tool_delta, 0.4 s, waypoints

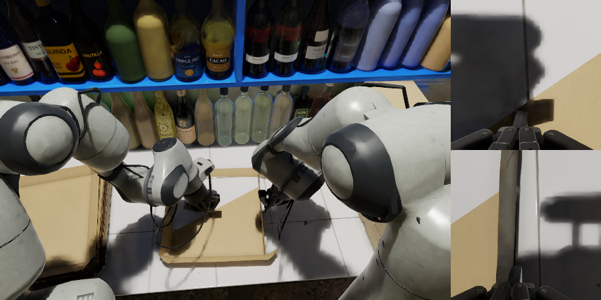R 142 921 513, -31 95 2, 95 31 4, 0. L -55 946 502, 31 95 -7, 95 -31 4, 0. Camera 962, 0 77 64, 100 0 0

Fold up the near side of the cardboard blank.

R458452454500502503501 L495488510500501501499
